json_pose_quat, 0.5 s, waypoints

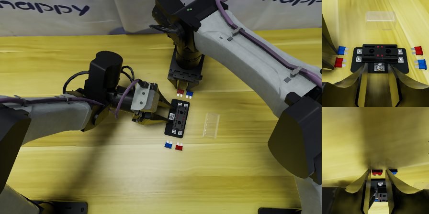R 344 -23 19, 3 -1 -100, -22 -98 1, 24. L 261 12 23, -18 -96 -22, -98 19 -1, 34. Camera 138 16 605, 23 3 -97, 3 -100 -2
{"right": {"position": [0.344, -0.023, 0.019], "rotation": [0.006, 0.994, -0.109, 0.014], "gripper": 0.024}, "left": {"position": [0.261, 0.012, 0.023], "rotation": [0.478, 0.497, -0.604, 0.400], "gripper": 0.034}}

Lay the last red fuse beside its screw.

{"right": {"position": [0.339, -0.027, 0.064], "rotation": [0.004, 0.994, -0.109, 0.025], "gripper": 0.023}, "left": {"position": [0.260, 0.020, 0.051], "rotation": [0.475, 0.504, -0.610, 0.386]}}
